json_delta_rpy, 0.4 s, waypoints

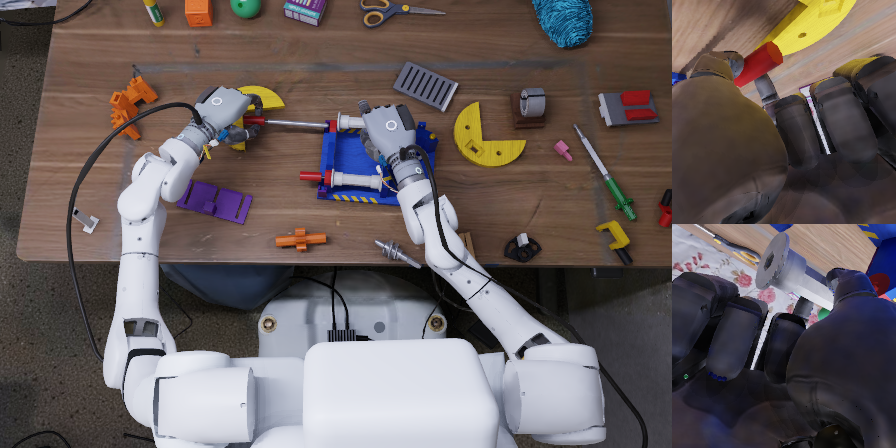R 564 -19 101, 51 14 -85, -86 7 -51, 19, tips -54 -154 228, -53 -180 228, -25 -142 130, -7 -150 124, 12 -154 121. L 590 206 70, 23 -28 -93, 96 -9 26, 15, tips -50 153 224, -52 177 225, -20 146 129, -1 148 123, 18 153 118. Camera -14 54 1279, 29 -1 -96, -2 -100 0

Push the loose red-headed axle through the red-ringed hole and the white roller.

{"right": {"position": {"x": -0.4, "y": 5.9, "z": -3.2}, "rotation": {"roll": 0.2, "pitch": 0.1, "yaw": 0.2}, "grip": 0.00, "thumb": {"thumb_x": 0.0, "thumb_y": 0.1, "thumb_z": 0.0}}, "left": {"position": {"x": 0.1, "y": 0.2, "z": 0.2}, "rotation": {"roll": 0.0, "pitch": -0.1, "yaw": 0.0}, "grip": 0.00, "thumb": {"thumb_x": 0.0, "thumb_y": -0.1, "thumb_z": 0.0}, "index": {"index_x": 0.0, "index_y": 0.1, "index_z": 0.0}}}
